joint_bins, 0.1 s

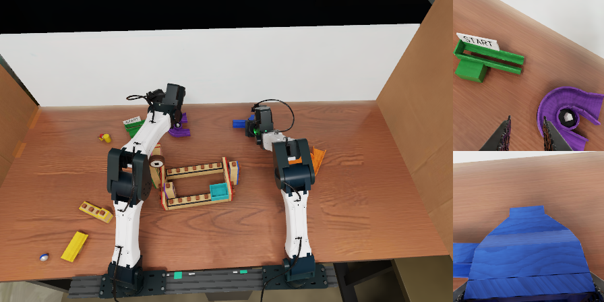R joints 8 133 89 5 2 8, 603 -191 48, 78 3 -63, 2 -100 -1, 63. L joints -16 129 116 -40 -32 -39, 571 190 160, 63 39 -68, 55 -84 2, 25. Camera -150 -30 964, 56 -2 -83, -4 -100 0

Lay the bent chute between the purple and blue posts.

128 129 127 131 128 128 53 124 139 139 121 119 116 62
